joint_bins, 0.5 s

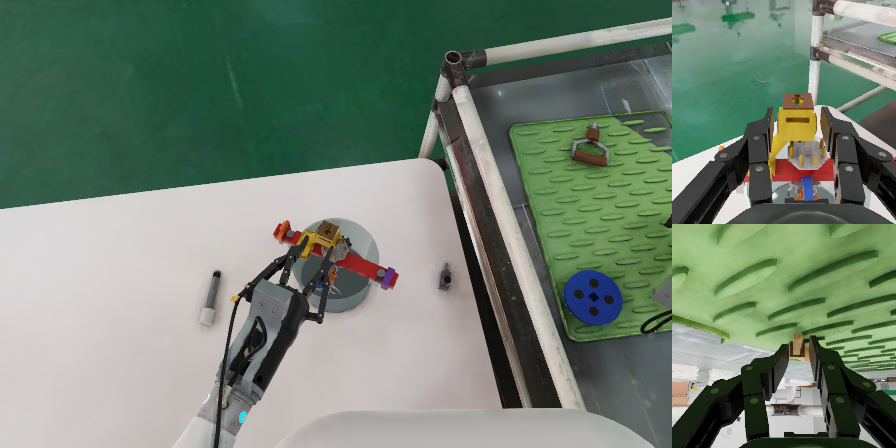R joints 110 -45 -147 57 34 18 -154, 609 -594 211, 62 -37 -69, 52 86 0, 18. L joints -41 61 77 -83 84 -42 -33, 537 31 243, 90 -41 -17, -41 -91 0, 38. Camera 235 -3 1037, 40 1 -92, 2 -100 0

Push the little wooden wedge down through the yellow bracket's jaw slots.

127 129 130 128 126 128 129 0 128 128 128 128 128 128 128 103
